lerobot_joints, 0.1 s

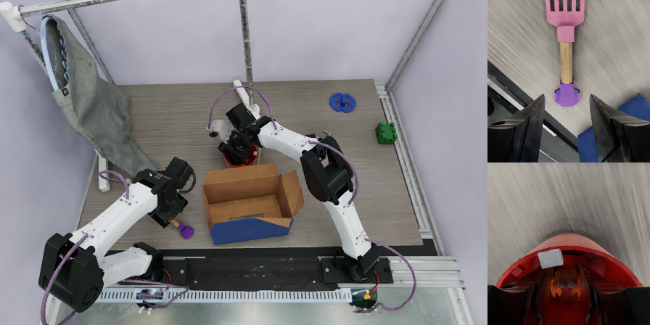R joints 40 132 105 -35 -16 -25, 385 61 31, 18 50 -85, 93 -36 -1, 30. L joints -27 64 42 -65 -20 -80, 154 251 74, 20 27 -94, 80 -60 -1, 47. Camera -175 17 950, 51 1 -86, -1 -100 -2
{"right_j1.pos": 40.4, "right_j2.pos": 131.6, "right_j3.pos": 105.2, "right_j4.pos": -35.0, "right_j5.pos": -15.7, "right_j6.pos": -24.7, "right_grip.pos": 34, "left_j1.pos": -27.1, "left_j2.pos": 64.0, "left_j3.pos": 42.4, "left_j4.pos": -65.4, "left_j5.pos": -19.7, "left_j6.pos": -80.2, "left_grip.pos": 54}

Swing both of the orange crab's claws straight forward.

{"right_j1.pos": 40.1, "right_j2.pos": 131.5, "right_j3.pos": 105.0, "right_j4.pos": -34.6, "right_j5.pos": -15.6, "right_j6.pos": -25.1, "right_grip.pos": 50, "left_j1.pos": -27.1, "left_j2.pos": 64.0, "left_j3.pos": 42.4, "left_j4.pos": -65.4, "left_j5.pos": -19.7, "left_j6.pos": -80.2, "left_grip.pos": 53}
